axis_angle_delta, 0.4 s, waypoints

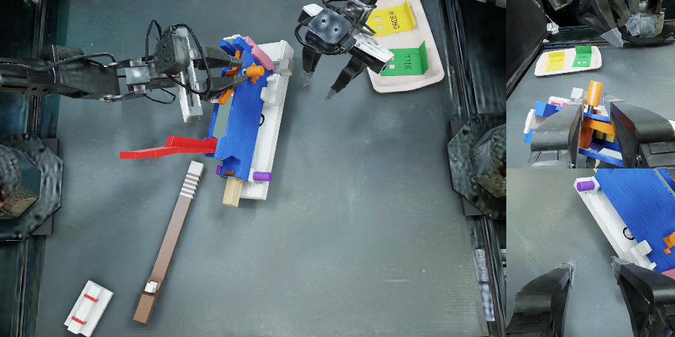R 110 -108 170, -53 39 -75, 67 74 -8, 34. L 151 20 153, 15 -97 -20, -99 -14 -7, 15. Camera -199 8 874, 24 0 -97, -4 -100 -1

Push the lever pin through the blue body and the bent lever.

right position: -1.9 1.7 -0.6; rotation: 0.13 -0.44 0.89 19.2; gripper: 3.4
left position: -0.3 0.1 -1.0; rotation: 0.92 0.38 0.08 0.7; gripper: 1.5
